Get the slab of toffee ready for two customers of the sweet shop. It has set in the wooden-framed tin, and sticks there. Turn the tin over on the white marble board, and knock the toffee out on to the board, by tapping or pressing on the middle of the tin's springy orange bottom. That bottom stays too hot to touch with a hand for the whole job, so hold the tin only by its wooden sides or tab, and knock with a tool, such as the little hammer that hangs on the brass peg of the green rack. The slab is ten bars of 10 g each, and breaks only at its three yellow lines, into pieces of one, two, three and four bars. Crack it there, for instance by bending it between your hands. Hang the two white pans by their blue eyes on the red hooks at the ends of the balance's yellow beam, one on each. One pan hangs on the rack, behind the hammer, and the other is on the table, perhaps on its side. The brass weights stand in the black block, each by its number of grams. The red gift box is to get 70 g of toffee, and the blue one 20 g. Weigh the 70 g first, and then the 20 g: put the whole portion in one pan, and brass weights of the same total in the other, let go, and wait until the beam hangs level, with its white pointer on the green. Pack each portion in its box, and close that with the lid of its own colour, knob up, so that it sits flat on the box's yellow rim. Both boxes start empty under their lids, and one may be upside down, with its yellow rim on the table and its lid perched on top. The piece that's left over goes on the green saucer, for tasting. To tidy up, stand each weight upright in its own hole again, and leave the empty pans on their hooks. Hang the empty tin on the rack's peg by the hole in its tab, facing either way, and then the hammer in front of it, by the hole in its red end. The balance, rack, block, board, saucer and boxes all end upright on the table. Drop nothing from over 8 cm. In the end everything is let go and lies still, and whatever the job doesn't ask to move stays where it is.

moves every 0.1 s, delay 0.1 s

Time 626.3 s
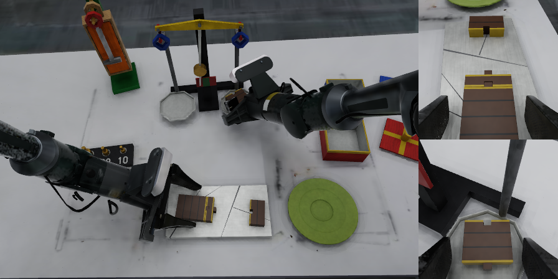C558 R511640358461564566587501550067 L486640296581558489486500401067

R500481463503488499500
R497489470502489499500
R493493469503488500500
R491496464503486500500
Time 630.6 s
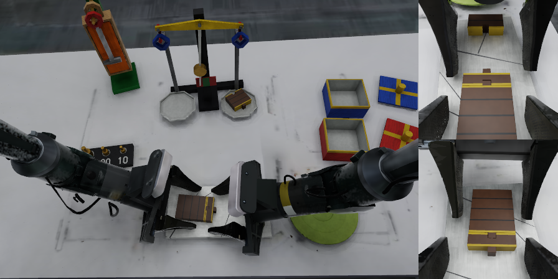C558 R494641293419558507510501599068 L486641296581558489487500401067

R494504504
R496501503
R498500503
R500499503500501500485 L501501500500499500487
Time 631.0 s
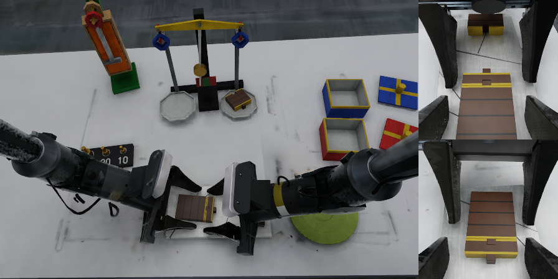C558 R492642294419558508510501599068 L486641296581558490487500401067

R500499503500501500485 L501501500500499500487
R500500503500501500492 L500501500500499500492
R501500503
R501500502
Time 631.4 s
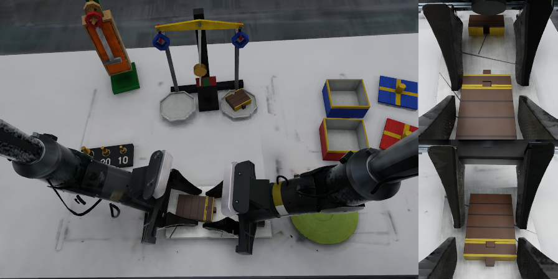C558 R492642294419558508510501599054 L487641296581558490488500401054

hold
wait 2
R501500501500500500482 L500500500500500500481
R501500500500500500482 L500500500500500500481
R501500500500500500490 L500500500500500500489
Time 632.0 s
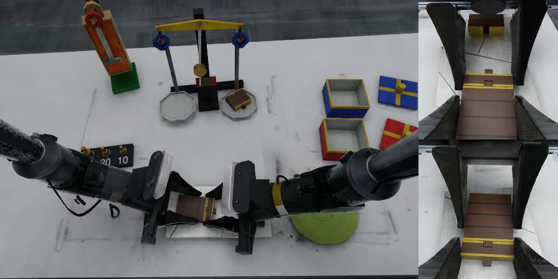C558 R492642294419558508510501599046 L487641296581558490488500401046

R500500500500500500490 L500500500500500500490
R500500500500500500490 L500500500500500500490
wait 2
R500500500500500494490
R500500500499500488490
R501499501498501483490
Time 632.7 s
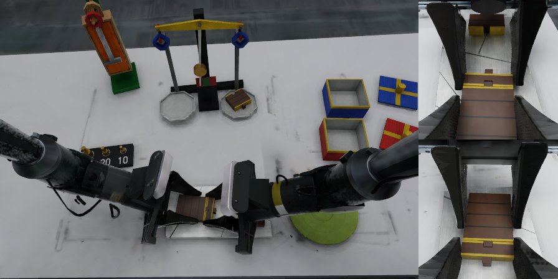C558 R492642294420560508511501599046 L487641296581558490488500401046

R501499501498501481490
R504499501499501487490
R507498501500501493490
R509497500501501497490
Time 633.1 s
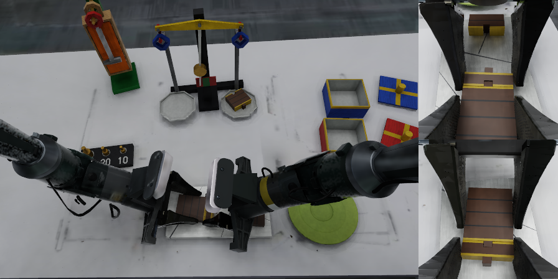C558 R492641294431572506511502599046 L487641296581558490488500401046

R508497501
R507498501
R506500502
R505500502
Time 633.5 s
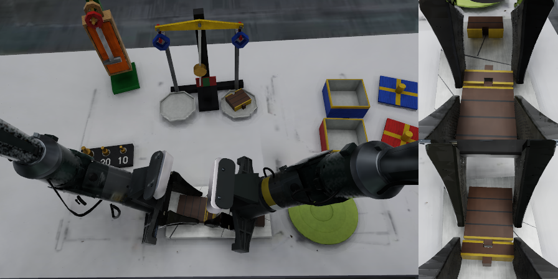C558 R493641294432573506510501599046 L487641296581557490488500401046

R505500502
R505500502
R504500502
R502500501
hold
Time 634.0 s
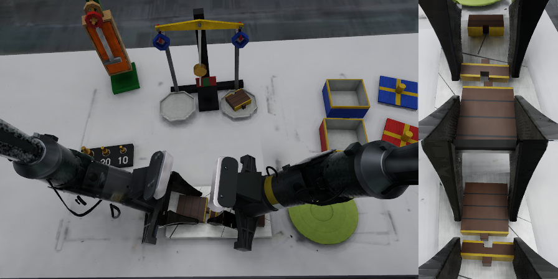C558 R494641295433574508512500599046 L487641296581558490488500401046

R499500498
R499500498
R499500498
hold
R504499499
R508497499
R514492500500501502490
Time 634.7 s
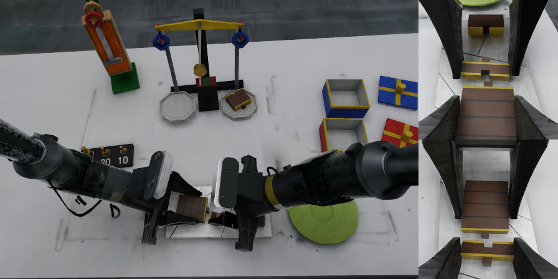C558 R495641294433574508512500599045 L487641296581558490488500401046

R516488502500503504490
R524483504500505506490
R530479505501506508490
R523483503501504507490
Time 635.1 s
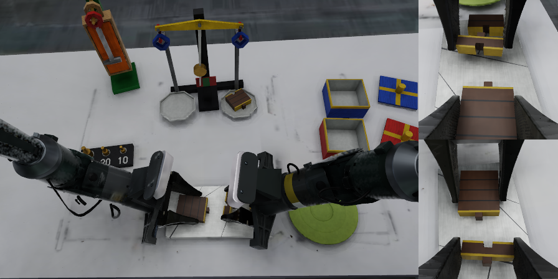C558 R502637295431572511517501599045 L487641296581558490488500401046

R526489501502504506490
R531493500502504505490
R536494501502505505490
R538496500502505505490 L500500500500500500521
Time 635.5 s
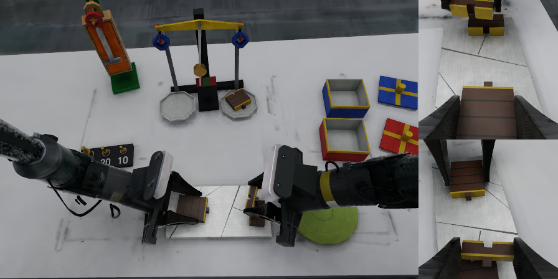C558 R513634296428568517525501597045 L487641296581558490488500401046

R539498498502505505490 L500500500500500500521
R533499497502504505490 L500499500500500500514
R534501496502505505490
R536502496503506505490
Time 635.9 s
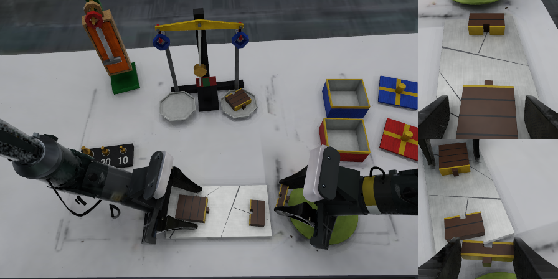C558 R526634296427564524533502595045 L487641296581558490488500401066

R526501496503504503490
R526503494502504503490
R529505493502506504490
R530508493502507505490 L500490500
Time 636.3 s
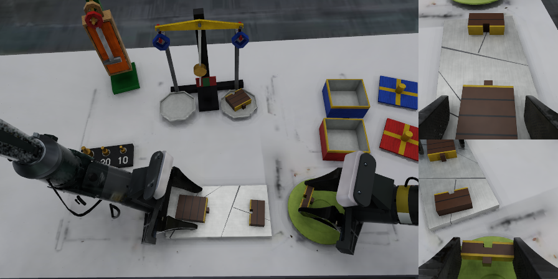C558 R537634296428562532541500591045 L487641296581558490488500401066

R526508492502507504490 L500481500
R515505495501503503490 L497478502500492499500
R505501497 L494479502501484498500
R499499498 L491484505501477498500
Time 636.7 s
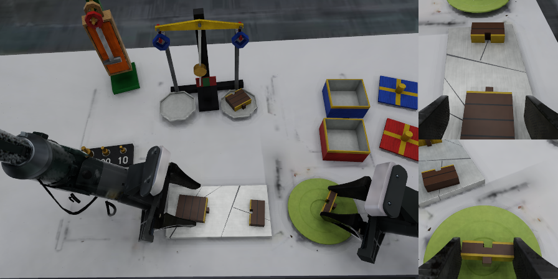C558 R546637294429560538547500588045 L486636296581558493491500400066

R497498499 L489489509501474498500
R497498499 L488493514502474499500
R497498499 L486494517503474499500
R498499499 L484496518503474499500
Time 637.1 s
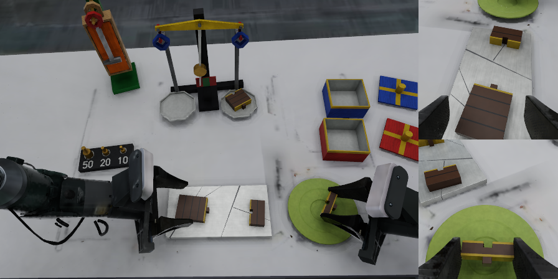C558 R546637294429559537547500588045 L482633296581557514518499402066

L483497518502474499500
L482498519502474499460
L481498520502474500460
L480498520503474500474
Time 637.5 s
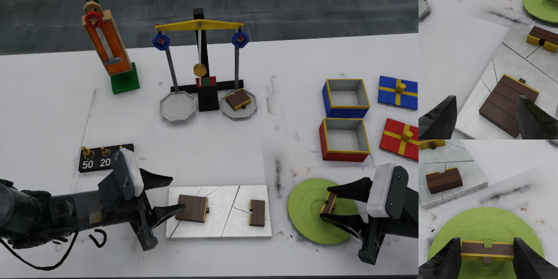C558 R545637294428558537547501588045 L477633301574556537545499411043

L479497520503474499493
L478497520503474499500
L478495521503474498500
L477494521504475498500
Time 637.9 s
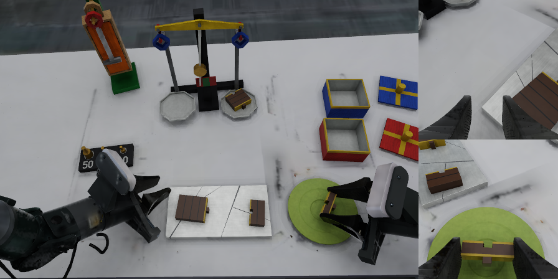C558 R545637294428558537547501589045 L470634306560557556568500427027

L476494521504475498500
L475494520504475499500
L474495519504474499500
L473496518504474499500
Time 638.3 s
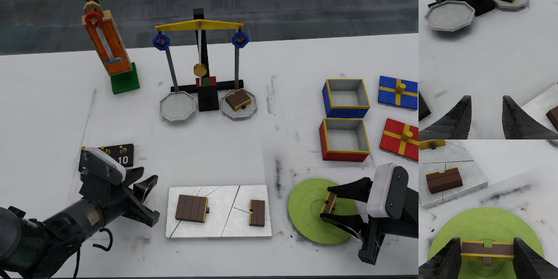C558 R545637294428558537547501589045 L462633311543555572585501448027

L472497518504474499500
L472498517504474499500
L473498517504474499500
L476497518505474499500
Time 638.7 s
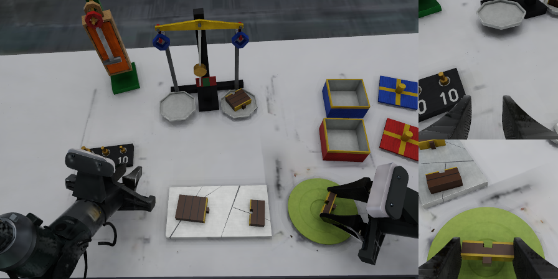C558 R545637294428558537547501589045 L453634315521554582596502474027

L477496518505474498500
L479497517506474498500
L480498515505475499500
L486497512505482499500
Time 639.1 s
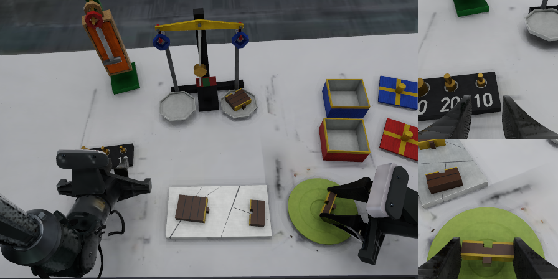C558 R545637294428558537547501589045 L445634319498551586600502501027

L488497510504484499500
L490498509504485499500
L491499509504485500500
L493499507503489500500
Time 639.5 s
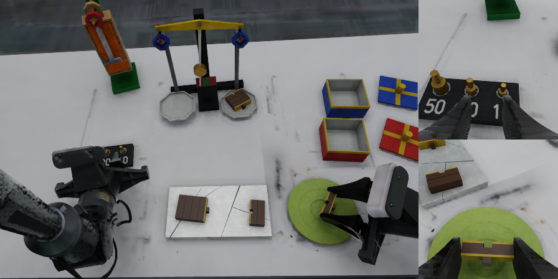C558 R545637294428558537547501589045 L441635321482549585598501520027

L494499507503490500500
L495498507503489500500
L494499508504488500500
L494499507504488500500
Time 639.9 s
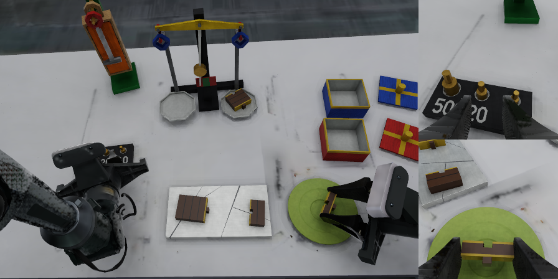C558 R545637294428558537547501589045 L438635323472548583595500532027

L496499505503491500500
L499498504503495500500
L500497504502497501500
L502497504
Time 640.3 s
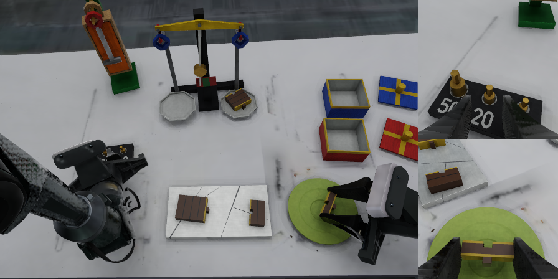C558 R545637294428558537547501589045 L436636323465547581592500540027

L502497503
L502497503
L502497502
L501498502
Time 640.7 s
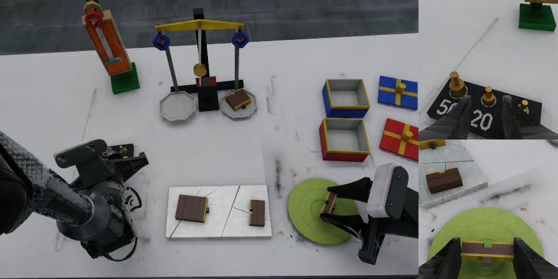C558 R545637294428558537547501589045 L437636324464546581591500541027

hold
hold
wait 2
R498505500501499500490 L495504509
R496510499501497500490 L490508519
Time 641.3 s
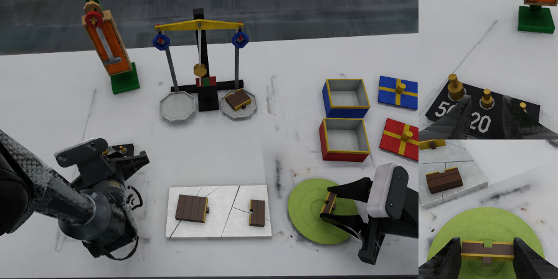C558 R545637294428558537546501589045 L437635324463545581591500541027

R497512500501497500490 L490509520501500500500
R498513501 L494507518
R499509502 L498504510
R500506502 L500501506
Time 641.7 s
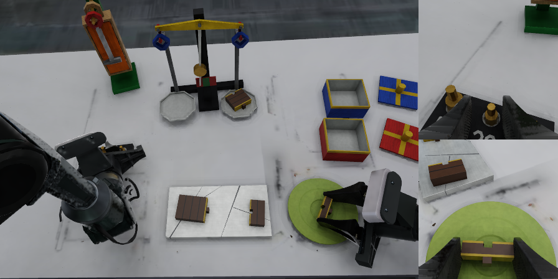C558 R545641293426558535544501590045 L434638330462545581591501542027

R500502502 L500500503501501499487
L500500502501501499487
L501500502501501499493
hold
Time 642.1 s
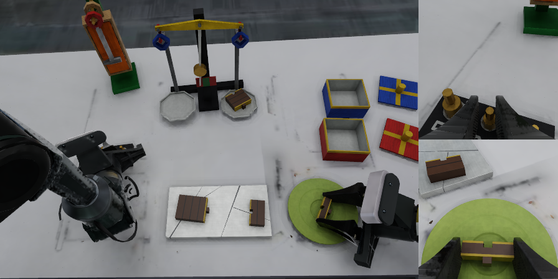C558 R545642293427558535543500590045 L433638330463544582591501541015

hold
hold
R500500500500500500514
R500500500500500500514
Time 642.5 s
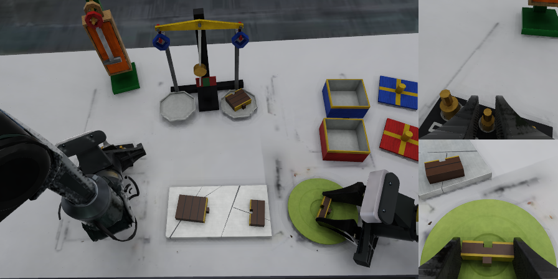C558 R545642293427558536544500590047 L434638331463544582591500541014

R500500500500500500509
hold
hold
hold
L499500499500500500486
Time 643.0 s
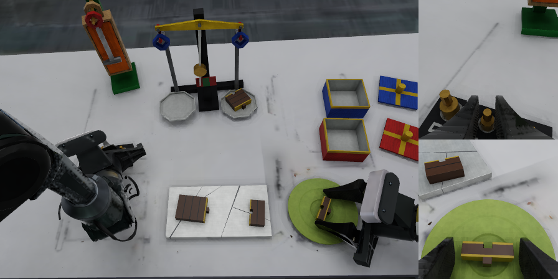C558 R545642293427558536544500590058 L434638331464544582591500541014

L499500499500500500486
L499500499500500500494
L499500499499500500494
L499500499499500500494
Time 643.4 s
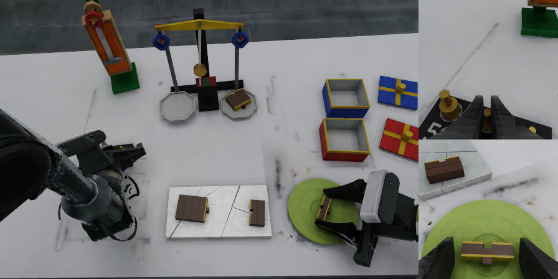C558 R545642293427558536544500590058 L434638331464544582591499541007

R500489500
R501478501
R489476503500498500509 L501495500501500499494
R476480503500494500509 L500491500502500498494
R465487504500492500505 L500485499503500497494
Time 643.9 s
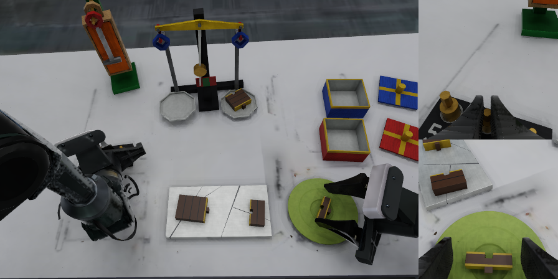C558 R542636293426558534542500591063 L434638331464544582591499541007

R462491507499493499500 L500481498504500497494
R475496508499497499500 L500486498503500497494
R475498508499497498500 L499486498503500497494
R470498508500496498500 L499484498504500497494
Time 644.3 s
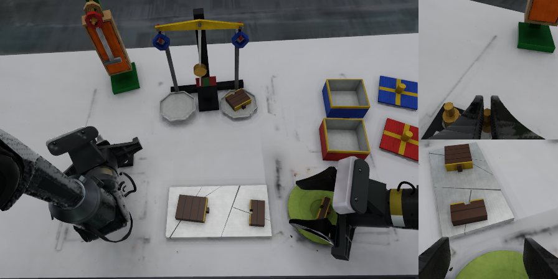C558 R530633293422557526532501595066 L434633331465541584591494541007

R471498507500497498500 L499485498503500497494
R469499506499498499500 L499485498503500497494
R465500505499497498500 L500484499504500497494
R464501505499496498500 L500485498504500497494
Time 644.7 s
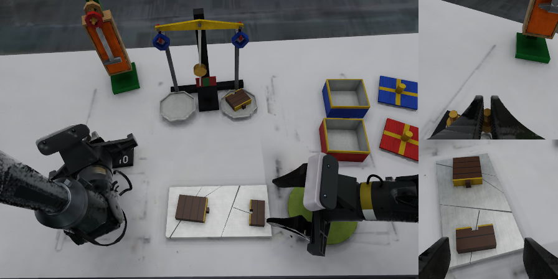C558 R519633294421558520526501597066 L433628330466539586591490541007

R462501505499497498500 L505489503502505499494
R461502504499497498500 L511491508501509500494
R461502503499497498500 L515493512500512501494
R460502503499498498500 L523496518499515502494
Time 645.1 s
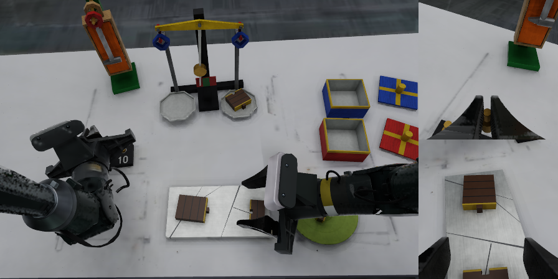C558 R506633294421559514518501598066 L435624332471537588593487536007

R459503503500498498500 L529497523499517503494
R467503503500499498500 L528496522500515502494
R473504504500499498500 L532497525500516502494
R477506505 L534499527499516502494
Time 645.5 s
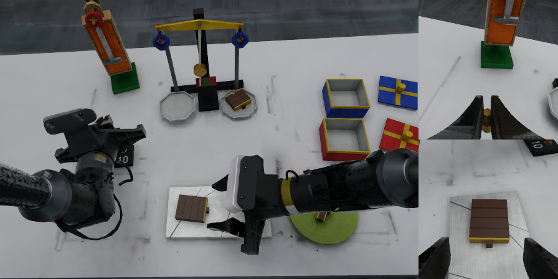C558 R494635293421561510514501599066 L442623338485537592597490520007

R482506505500500498500 L531501525499514502494
R490503505 L532501526499515503494
R496500505 L534502527499516503494
R499499505 L531502525499515503494
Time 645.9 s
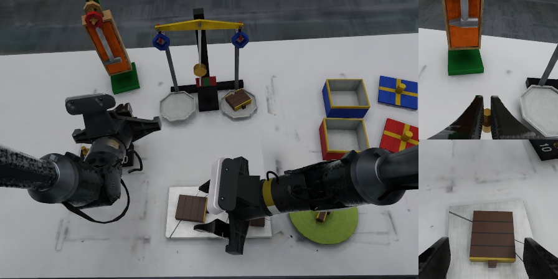C558 R489637293422562509512501599066 L451623346499538593600492504007

R499499504 L533503526500516503494
R499499504 L534504527500516503494
R499499504 L531503525500514503494
R500499504 L528504522499514503494
